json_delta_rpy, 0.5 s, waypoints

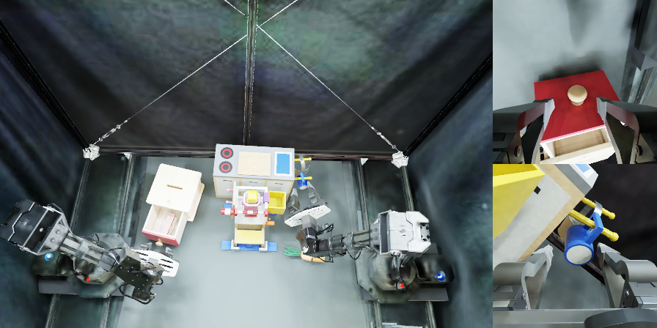R 246 -189 136, 98 3 -21, 16 -74 65, 50. L 48 276 81, 53 11 -84, 20 95 25, 45. Camera -214 14 1245, 44 -1 -90, 2 -100 2

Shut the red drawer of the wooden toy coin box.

{"right": {"position": {"x": 1.0, "y": 0.0, "z": 3.2}, "rotation": {"roll": 0.0, "pitch": -0.3, "yaw": 0.0}, "grip": 0.78}, "left": {"position": {"x": 18.3, "y": 5.4, "z": -28.2}, "rotation": {"roll": 0.8, "pitch": -0.3, "yaw": -0.5}, "grip": 0.68}}
